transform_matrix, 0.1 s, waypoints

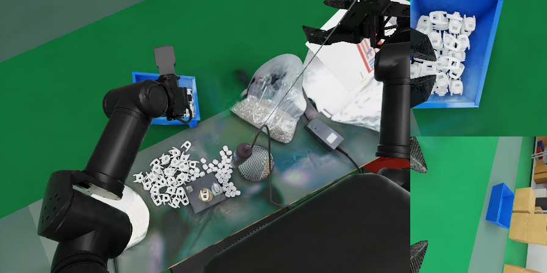R 496 -432 237, 76 32 -56, 39 -92 -1, 95. L 488 -23 79, 28 -9 -95, -30 -95 0, 22. Camera 171 38 981, 20 -10 -98, -45 -89 0
right matrix: 0.519 0.385 0.763 0.496 0.208 -0.923 0.324 -0.432 0.829 -0.009 -0.559 0.237; gripper: 0.095
left matrix: 0.912 -0.297 0.284 0.488 -0.283 -0.955 -0.090 -0.023 0.298 0.002 -0.955 0.079; gripper: 0.022

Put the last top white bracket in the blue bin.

left matrix: 0.914 -0.291 0.285 0.490 -0.276 -0.957 -0.092 -0.024 0.299 0.006 -0.954 0.069; gripper: 0.010
